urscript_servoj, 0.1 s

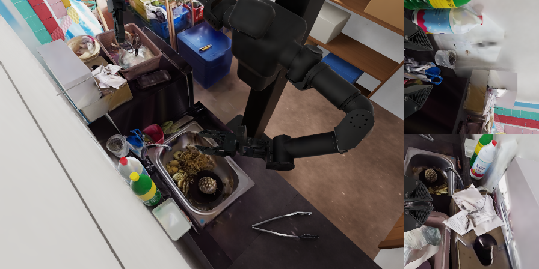R joints 13 -110 -37 -68 -113 89 24, 438 -447 518, 42 49 -77, 6 -86 -51, 8. L joints 65 104 33 -122 73 -25 -7, 459 121 360, 57 -81 -18, -81 -58 4, 53. Camera 744 468 1188, -33 -38 -87, -75 66 0
servoj([0.2302, -1.9126, -0.6449, -1.1890, -1.9730, 1.5448, 0.4147]) # right
rq_move(236) # right
servoj([1.1407, 1.8097, 0.5782, -2.1232, 1.2823, -0.4340, -0.1146]) # left
rq_move(123) # left

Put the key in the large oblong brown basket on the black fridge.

servoj([0.1660, -1.9893, -0.4201, -1.0592, -1.3866, 1.4271, 1.0527]) # right
rq_move(255) # right
rq_move(120) # left
